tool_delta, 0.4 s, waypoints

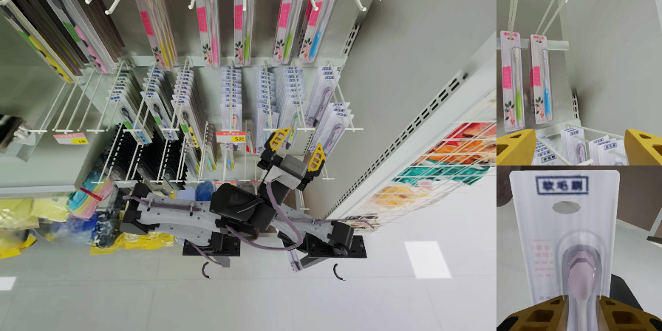R 204 1193 237, -13 96 23, 93 4 35, 17. L 106 368 266, 49 -48 73, 86 13 -49, 60. Camera 1382, 0 87 49, 100 0 0

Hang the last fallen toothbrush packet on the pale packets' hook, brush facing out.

R503477492500511479486 L500500500501501500501
